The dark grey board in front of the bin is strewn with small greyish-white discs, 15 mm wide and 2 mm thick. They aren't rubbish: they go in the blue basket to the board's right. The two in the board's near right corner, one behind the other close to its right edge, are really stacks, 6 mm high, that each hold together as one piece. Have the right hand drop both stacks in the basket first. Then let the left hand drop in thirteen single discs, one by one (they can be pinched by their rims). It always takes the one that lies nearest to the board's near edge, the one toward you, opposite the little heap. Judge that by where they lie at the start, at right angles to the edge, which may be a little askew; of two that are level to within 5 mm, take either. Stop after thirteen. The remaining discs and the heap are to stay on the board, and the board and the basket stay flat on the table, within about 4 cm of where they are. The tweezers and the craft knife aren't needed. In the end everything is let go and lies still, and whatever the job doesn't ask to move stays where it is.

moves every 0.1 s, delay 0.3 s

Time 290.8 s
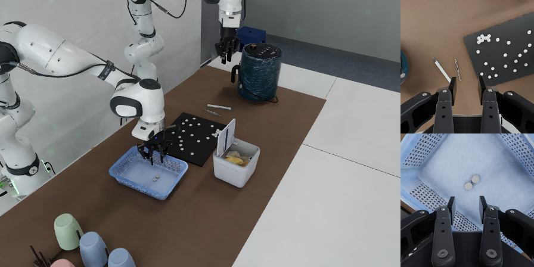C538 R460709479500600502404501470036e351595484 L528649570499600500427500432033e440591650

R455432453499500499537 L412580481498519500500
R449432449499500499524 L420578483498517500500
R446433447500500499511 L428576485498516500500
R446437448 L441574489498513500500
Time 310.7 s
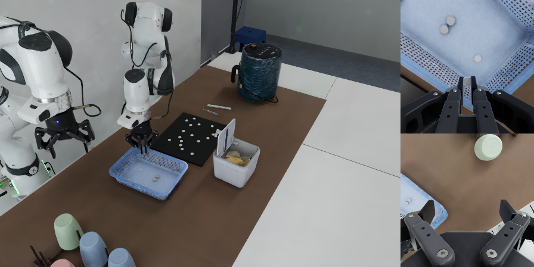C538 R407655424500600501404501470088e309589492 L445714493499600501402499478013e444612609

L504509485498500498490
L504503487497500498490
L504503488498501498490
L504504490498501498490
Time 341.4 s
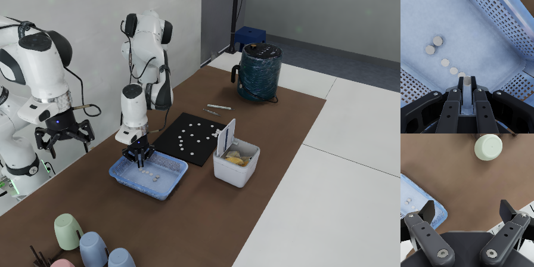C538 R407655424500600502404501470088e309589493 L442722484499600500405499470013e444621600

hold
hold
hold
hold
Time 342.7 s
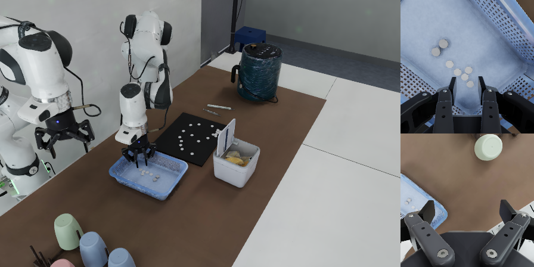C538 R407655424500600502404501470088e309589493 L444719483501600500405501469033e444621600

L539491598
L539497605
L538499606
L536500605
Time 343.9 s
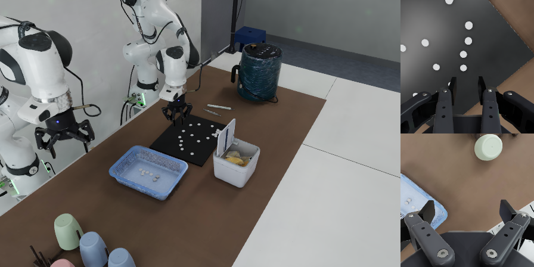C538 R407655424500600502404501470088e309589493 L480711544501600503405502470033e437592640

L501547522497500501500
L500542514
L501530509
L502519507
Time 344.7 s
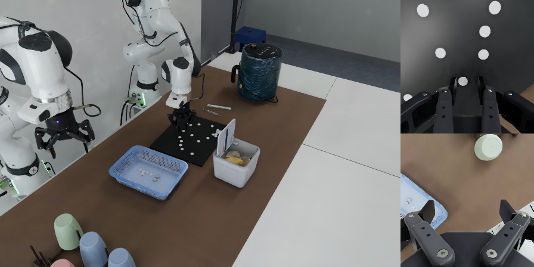C538 R407655424500600502404501470088e309589493 L481729554499600502405500470033e440593640

L504505507
L504505507
L504506507
L503505507
L502503506
L501501504
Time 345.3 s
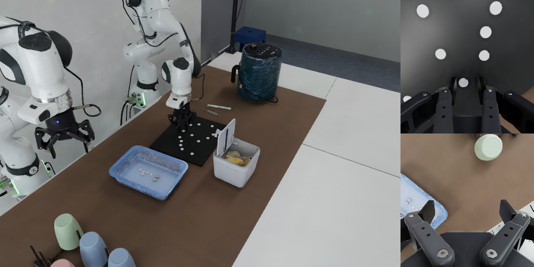C538 R407655424500600502404501470088e309589493 L482730554500600501405500470033e440593639

L500499502
L500499502
L499499502
L499499502
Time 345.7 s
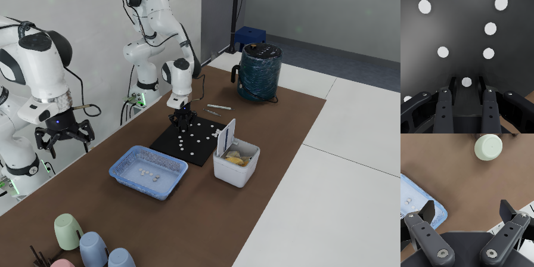C538 R407655424500600502404501470088e309589493 L483731555500600500405500470033e441593640

L499499502
L499499502
L499499502
L499499502
L499499502
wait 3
L500499499500500501466
L500499499500500501466
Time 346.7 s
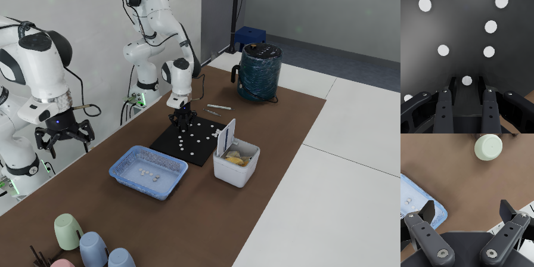C538 R407655424500600502404501470088e309589493 L483731556501600500405501470033e440593640

L500499499500500501467
L500500499500499501481
L500500499500499501487
L499500499500499501487
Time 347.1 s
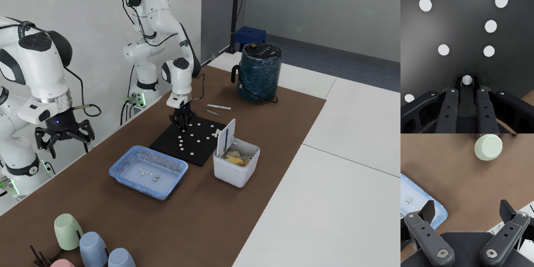C538 R407655424500600502404501470088e309589493 L483731556501600500405501470013e440593640

L499500499500499501487
hold
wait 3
L499496498
L499492498
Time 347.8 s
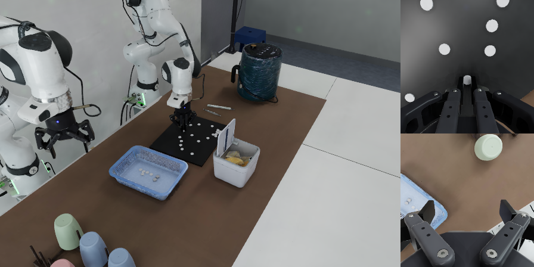C538 R407655424500600502404501470088e309589493 L483731556500600500405500470013e440593640

L498475495
L497458491
L488443475
L478434461
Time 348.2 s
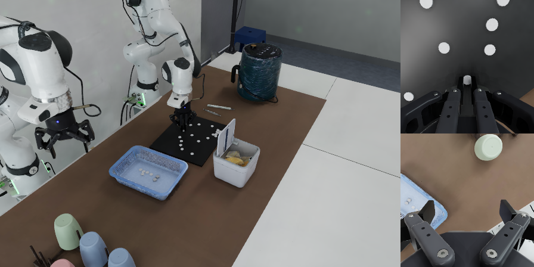C538 R407655424500600502404501470088e309589493 L482730557499600501405499469013e439592641

L464446442
L455462428
L451482418
L453497413
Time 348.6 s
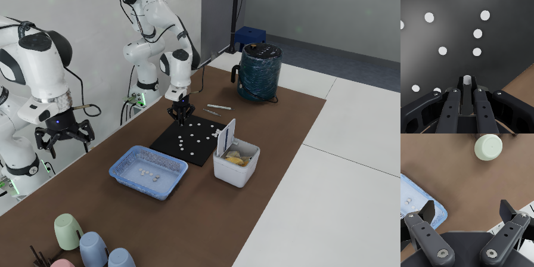C538 R407655424500600502404501470088e309589493 L479716551499600501405499470013e436591643

L457507409
L460512406
L462512408
L464511410
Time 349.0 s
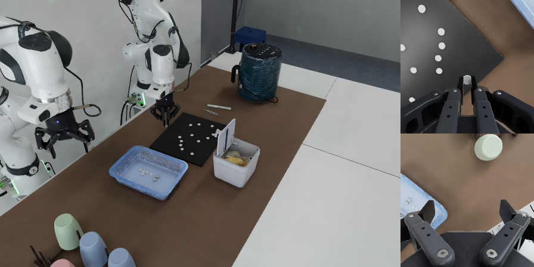C538 R407655424500600502404501470088e309589493 L463706531500600499405499470013e435593638

L468510418
L471510425
L478519436
L483528445500499497490
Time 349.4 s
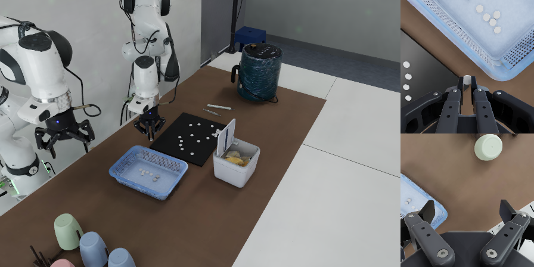C538 R407655424500600502404501470088e309589493 L448708506498600500404498471013e442602621

L490538457500499497490
L495544465500498497490
L500537474500498497490
L503528478499498496490
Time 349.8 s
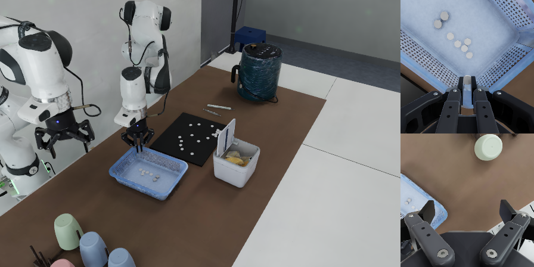C538 R407655424500600502404501470088e309589493 L439713492497600500404497471013e443612608

L504516482498498496490
L505508484497498495490
L504504486497499495490
L504504487497499495490
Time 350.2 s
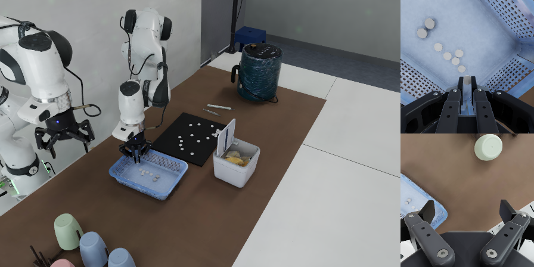C538 R407655424500600502404501470088e309589493 L438722489496600503404497471013e444618602

L504505488498499495490
L504505489498499496490
L503505490498499497490
L502505492
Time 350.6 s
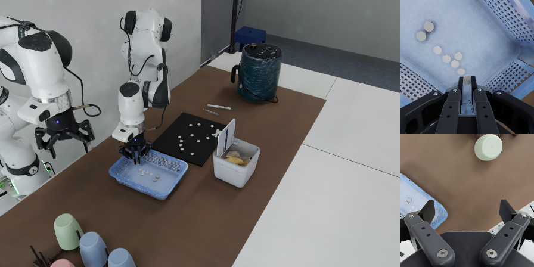C538 R407655424500600502404501470088e309589493 L439721488497600502404498471013e444619602

L501505495
L501503497
hold
hold
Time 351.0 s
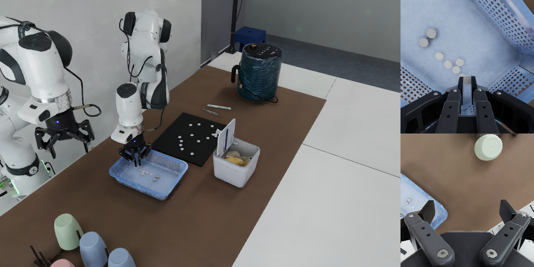C538 R407655424500600502404501470088e309589493 L439723485500600500405500470013e443620601

L500498501
L500498502
L500498502
L500499503
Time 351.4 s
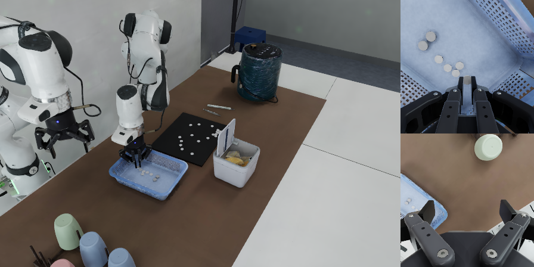C538 R407655424500600502404501470088e309589493 L439723485500600500405500470013e443621600

L500499503
L500499503
L500499503
L500499503
L500495503501500500521
L500492503501500500521
L502478505501500500521
L503466508501500500513
L512459524
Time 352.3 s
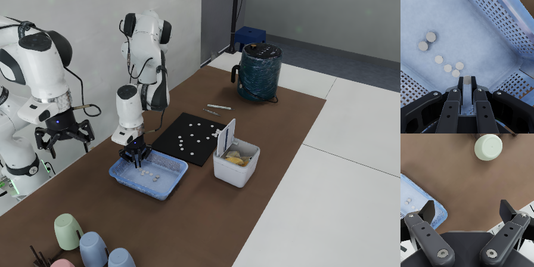C538 R407655424500600502404501470088e309589493 L439723485500600500405500470017e443620600

L520459539500501501500
L532470561501502502500
L540483581501503503500
L544493592501503503500
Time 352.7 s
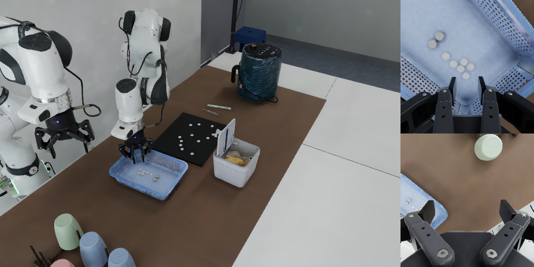C538 R407655424500600502404501470088e309589493 L442716486502600500405502469034e443617603

L545499597500503502500
L543501599499503502500
L541500598499503501500
L540499596499503501500
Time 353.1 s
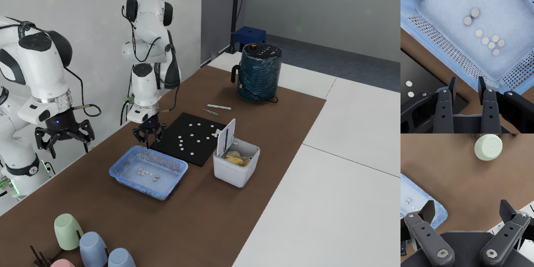C538 R407655424500600502404501470088e309589493 L457710506501600501404501472034e444604619

L541498594498503501500
L540498588498503501500
L539498584497502500500
L534499574497502500500
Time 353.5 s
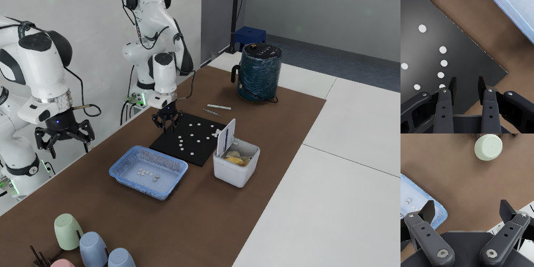C538 R407655424500600502404501470088e309589493 L470710529501600502403501474034e441595633

L529501566497502501500
L522512554497502501500
L517523544497501501500
L511538532497501501500
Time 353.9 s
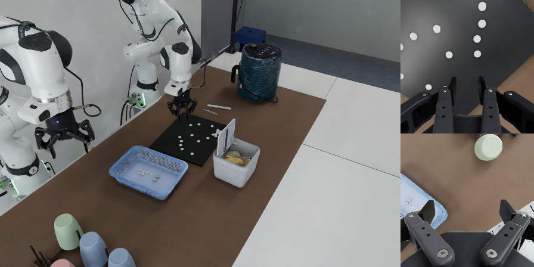C538 R407655424500600502404501470088e309589493 L485710555501600503403501477034e434590646

L506548524497501501500
L503547515497501501500
L502544508
L502532503
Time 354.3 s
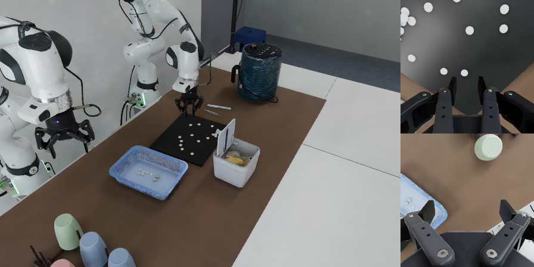C538 R407655424500600502404501470088e309589493 L491716565501600502403502478034e433590649

L503521500
L504512500
L504507500
L505505501
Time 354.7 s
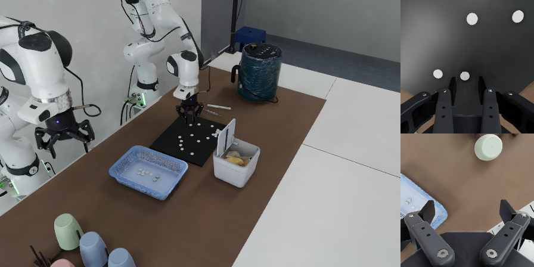C538 R407655424500600502404501470088e309589493 L490728568500600501403501478034e436590646

L505505501
L504505501
L504505501
L504505501
L504506501
L504505501
L502504502
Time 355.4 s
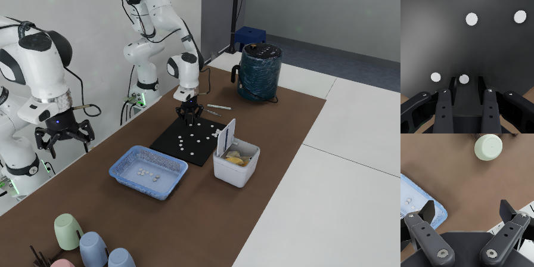C538 R407655424500600502404501470088e309589493 L490729568500600500403500478034e438591645

L501502501
hold
hold
hold
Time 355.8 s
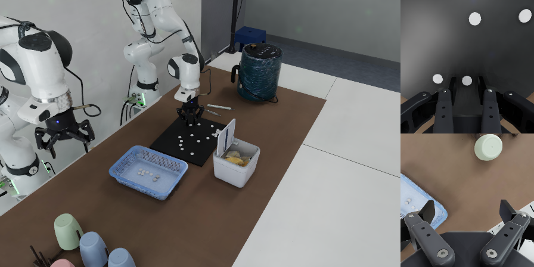C538 R407655424500600502404501470088e309589493 L491731568500600500402500478034e439591645

L499499500500500500466
L499499500500500500466
L499499500500500500466
L498497501501500500481
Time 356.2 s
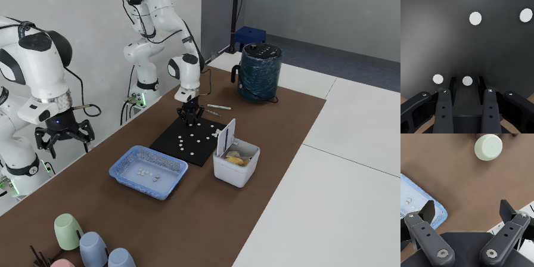C538 R407655424500600502404501470088e309589493 L491731568500600500402500478034e439591645

L498497501501500500487
L498497501501500500487
L498497501500499501487
L498497500
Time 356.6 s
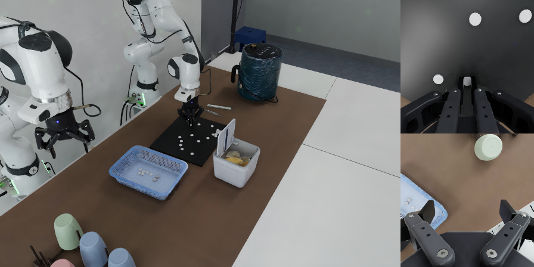C538 R407655424500600502404501470088e309589493 L491731568501600500402501479013e439591645

L498497500
L498497500
L498497500
L498493500
L498490500
L497472496
L496456492
L488442475
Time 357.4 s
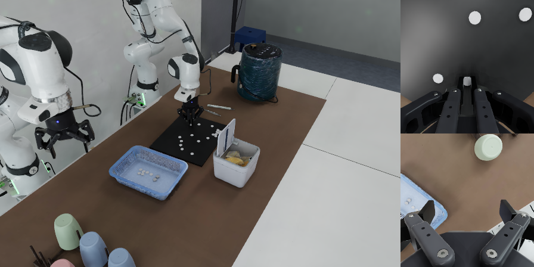C538 R407655424500600502404501470088e309589493 L491730569500600501402500479013e438591645

L480435460
L468448439
L459464425
L455484415
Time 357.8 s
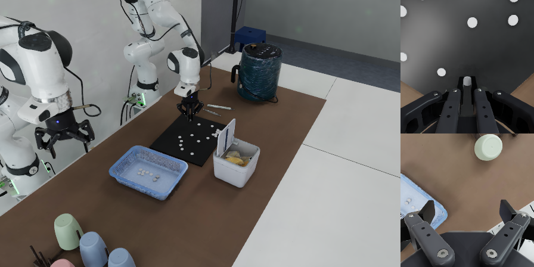C538 R407655424500600502404501470088e309589493 L490720566500600501402500478013e434590648

L456498410
L460508407
L463513404
L465514403
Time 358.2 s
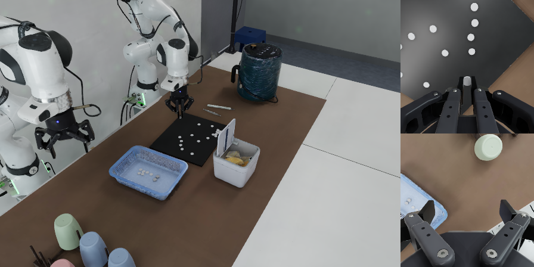C538 R407655424500600502404501470088e309589493 L476705545502600499402501479013e432591645

L465513402
L466511406
L467510409
L470511417
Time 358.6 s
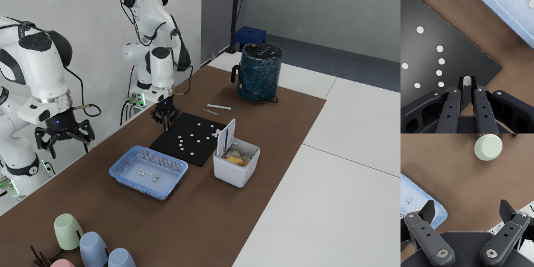C538 R407655424500600502404501470088e309589493 L463706520501600499402500479013e440596631

L473512423
L479522435
L484532444
L490542456
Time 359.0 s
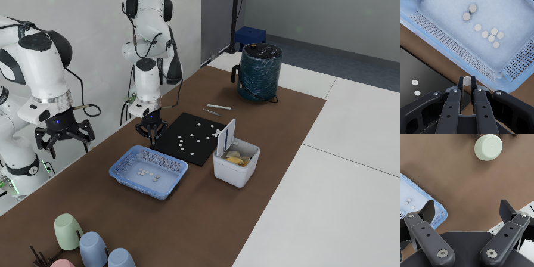C538 R407655424500600502404501470088e309589493 L453706500499600499402499479013e444605617

L494548465
L498541475
L500532481
L502520484
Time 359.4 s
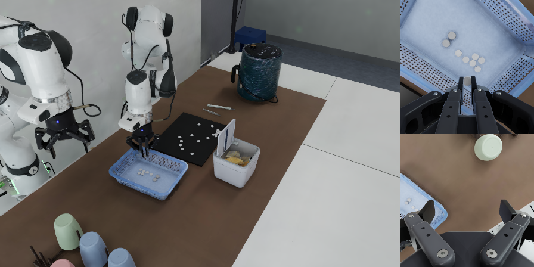C538 R407655424500600502404501470088e309589493 L447712487498600500402498479013e445616605

L503512487499499497490
L503508489499499497490
L502508490499500497490
L502509491499500497490
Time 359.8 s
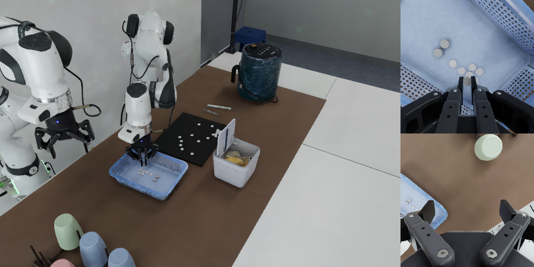C538 R407655424500600502404501470088e309589493 L446720484497600501402498479013e446622600

L502510492500500497490
L501510492
L500508493
L500505495
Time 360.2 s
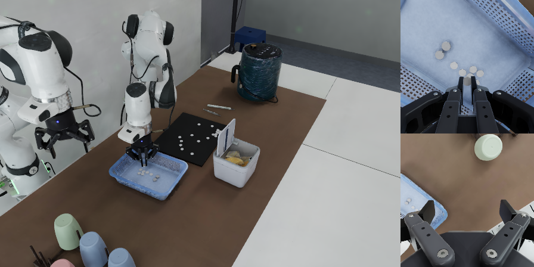C538 R407655424500600502404501470088e309589493 L446720483499600501402499479013e446622600

L501501497
L501498500
L501497501
L500497502
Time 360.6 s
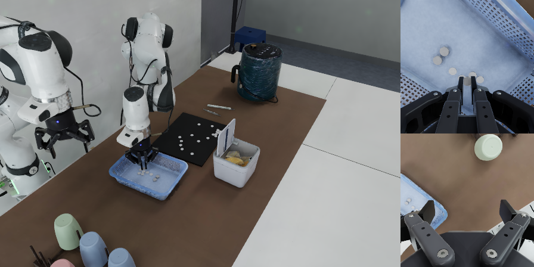C538 R407655424500600502404501470088e309589493 L446723481500600501402500479013e445624598

L500498503
L500498503
L500498503
L500498503
